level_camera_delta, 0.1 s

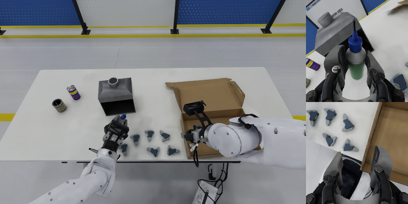R 131 624 289, -36 82 45, 92 21 34, 54. L -146 619 354, 21 6 97, 85 48 -22, 34. Camera 774, -2 81 58, 100 2 0

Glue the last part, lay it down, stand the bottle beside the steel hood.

R538495501500502501502 L514504518497498490466
